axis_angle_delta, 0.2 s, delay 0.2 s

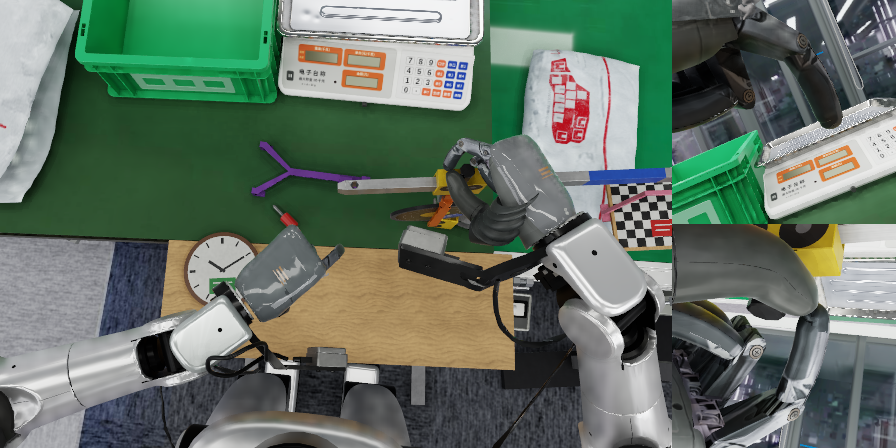R 397 -129 332, 35 41 -85, 90 12 43, 0, tips 59 148 86, 64 132 127, 26 100 80, 22 99 84, 8 124 87. L 305 10 163, 54 -28 -79, -52 63 -58, 67, tips 47 -113 134, 25 -157 151, -11 -109 87, -17 -112 85, -26 -133 88. Camera 209 -22 908, 20 2 -98, 9 -100 0

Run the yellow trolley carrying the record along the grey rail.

right position: 0.8 -5.7 -0.1; rotation: -0.64 0.22 -0.74 0.6; thumb: 0.0 0.0 0.0; index: 0.0 0.0 0.0; ring: 0.0 0.0 0.0
left position: 0.0 0.0 0.0; rotation: -0.42 0.47 0.77 0.1; gripper: 7.0; thumb: 0.0 0.0 0.0; index: 0.0 0.0 0.0
